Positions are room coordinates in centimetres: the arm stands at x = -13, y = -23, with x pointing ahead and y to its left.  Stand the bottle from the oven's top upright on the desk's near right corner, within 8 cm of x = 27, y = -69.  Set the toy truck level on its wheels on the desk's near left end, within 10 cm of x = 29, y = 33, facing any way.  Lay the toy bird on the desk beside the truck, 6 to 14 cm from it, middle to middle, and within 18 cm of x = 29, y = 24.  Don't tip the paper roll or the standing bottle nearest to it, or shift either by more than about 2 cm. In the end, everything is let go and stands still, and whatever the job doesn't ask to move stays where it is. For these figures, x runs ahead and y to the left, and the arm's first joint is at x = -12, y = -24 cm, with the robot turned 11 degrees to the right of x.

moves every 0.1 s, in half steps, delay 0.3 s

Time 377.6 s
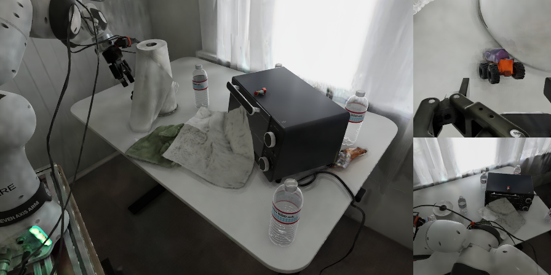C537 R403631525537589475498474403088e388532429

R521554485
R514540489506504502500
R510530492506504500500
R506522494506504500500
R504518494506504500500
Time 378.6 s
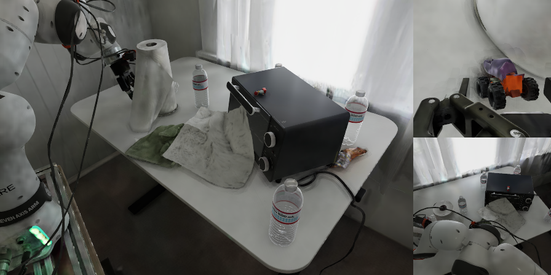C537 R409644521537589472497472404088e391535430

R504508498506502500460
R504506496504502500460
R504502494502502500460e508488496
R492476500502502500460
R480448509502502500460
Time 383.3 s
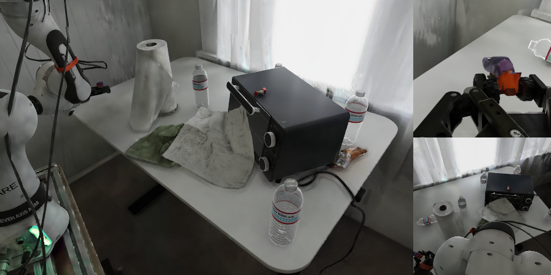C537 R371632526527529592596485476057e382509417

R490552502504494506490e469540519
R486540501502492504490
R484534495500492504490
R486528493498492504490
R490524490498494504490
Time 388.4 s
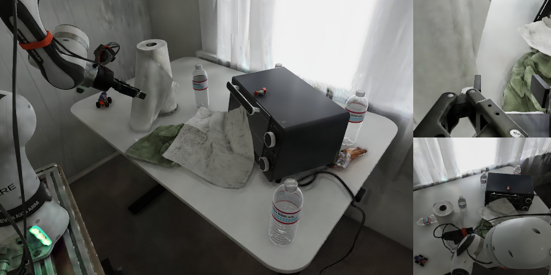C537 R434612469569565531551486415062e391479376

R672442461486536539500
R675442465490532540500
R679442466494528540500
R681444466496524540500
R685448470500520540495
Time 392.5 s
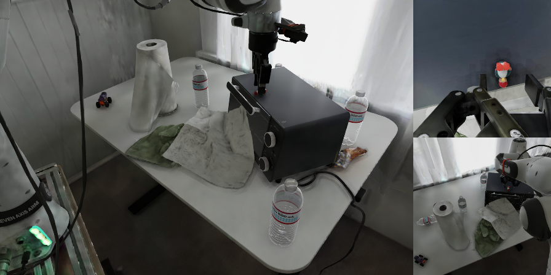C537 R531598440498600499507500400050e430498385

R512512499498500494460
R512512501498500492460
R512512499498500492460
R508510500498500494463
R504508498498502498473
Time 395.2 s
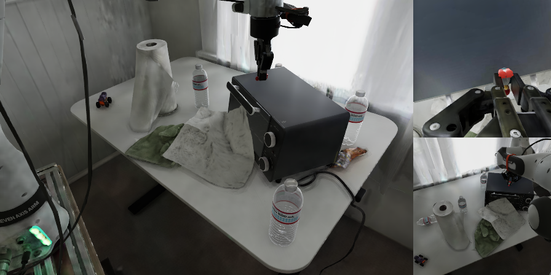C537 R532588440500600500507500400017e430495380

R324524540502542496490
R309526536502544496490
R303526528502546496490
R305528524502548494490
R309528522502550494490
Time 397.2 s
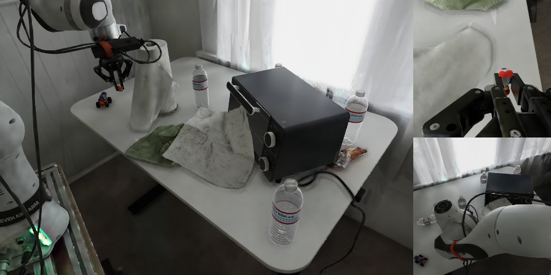C537 R408609476500600499412499453017e393481378

R428644637502520502490
R433648631502512500490
R447636612502506500490
R458620594
R479596569
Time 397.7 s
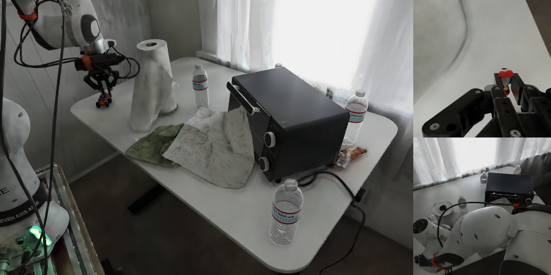C537 R388627495500600499404499473017e395492399

R492578550
R503560534
R507548524e503538528
R509538518e503528520
R507532516
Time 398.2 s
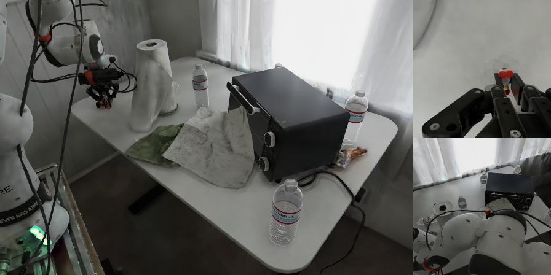C537 R380645506498600498403498475017e394506415

R505524514
R505520512
R505516512
R504516510
R504516510
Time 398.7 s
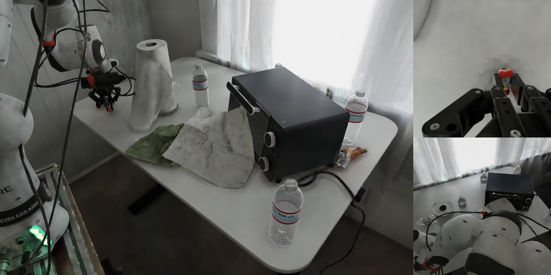C537 R380649507499600498403499475017e395510418

R504516510
R504514508
R506510506
R504506504
hold
hold
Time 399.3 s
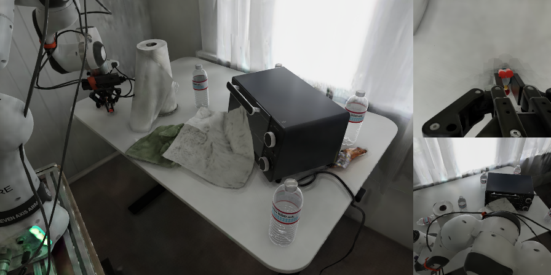C537 R380650509499600499403499475017e395511419

hold
hold
hold
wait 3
R502498498
R502498498
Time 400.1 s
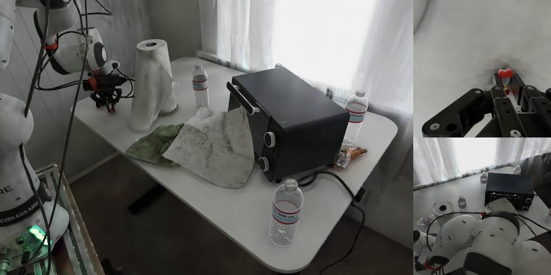C537 R381651509500600500403500475017e395512419

R502496498500502500528
R500496498500502500528
R500496498500500500528
R500496498500500500519
R500496498500500500510
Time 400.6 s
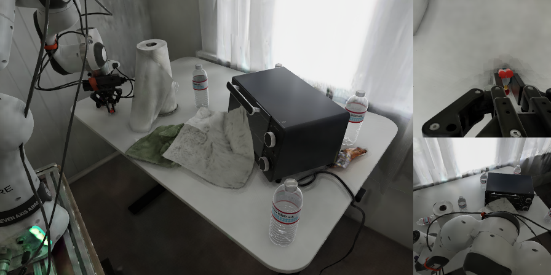C537 R381651509500600500403500475022e395512419

R500496498
R500476498
R500456498
R493426514
R485402527
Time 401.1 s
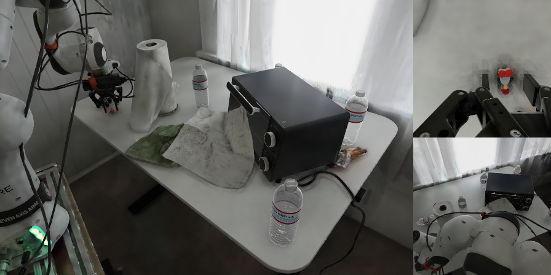C537 R381651509500600500403500475046e394511419

R472400555
R461410582
R460436584494502504500
R461460578494502506500
R470490553494502508500
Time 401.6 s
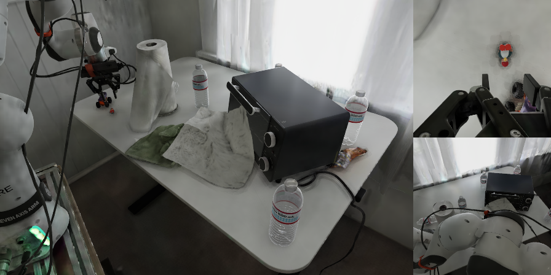C537 R380637516502600502403503475046e393507416

R479510531494502508500
R487520515494502508500
R488520507494502508500
R488516505494502508500
R488512503494500508500
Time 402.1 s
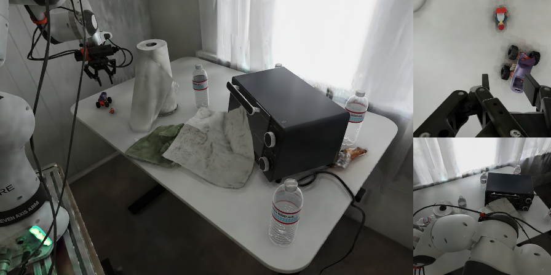C537 R377627526503600503403504475046e391510418

R488510503494500506500
R492506502496498506500
R496504502
hold
hold
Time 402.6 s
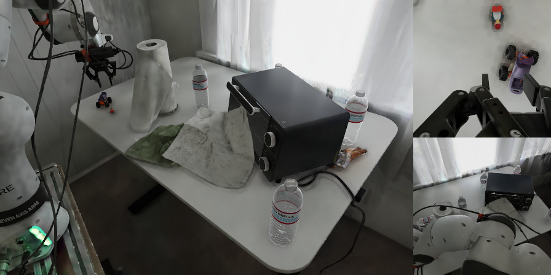C537 R375629527501600500403501476046e391512420

hold
hold
hold
hold
hold
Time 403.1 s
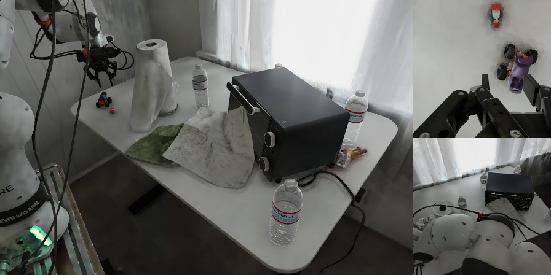C537 R375630527499600500403499475046e391513420

hold
hold
hold
hold
hold
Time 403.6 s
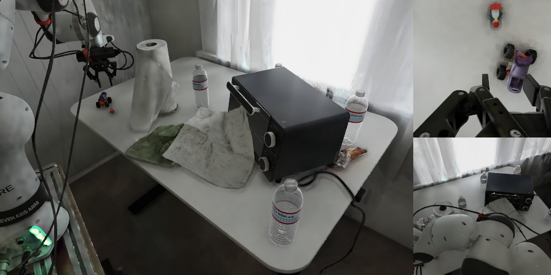C537 R375630527499600500403499475046e391513420

hold
hold
hold
hold
hold
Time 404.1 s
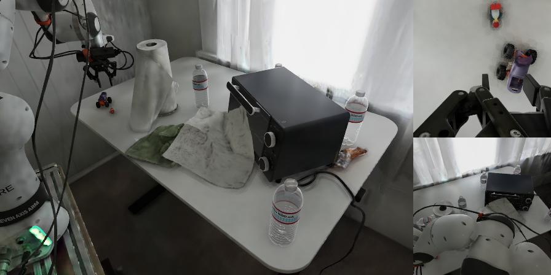C537 R375630527499600500403499475046e391513420

hold
hold
hold
hold
hold
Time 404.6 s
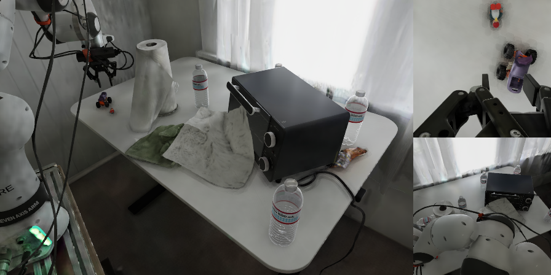C537 R375630527499600500403499475046e391513420

done
